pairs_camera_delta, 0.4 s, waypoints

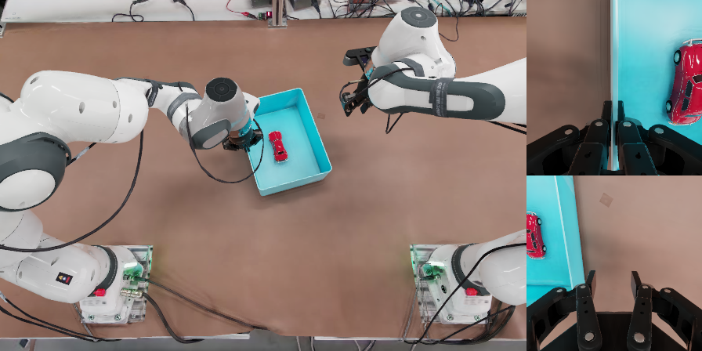R 278 -193 948, -8 35 93, 96 -21 16, 46. L -53 -89 1039, 12 30 95, 95 -30 -3, 5. Camera 1036, -2 -33 -94

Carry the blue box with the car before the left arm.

R: position x=+0 y=+0 z=+0 rotation rx=-0.1 ry=+0.0 rz=-0.1 grip=-1 | L: position x=-2 y=-10 z=-32 rotation rx=+0.4 ry=+0.6 rz=-0.2 grip=-4
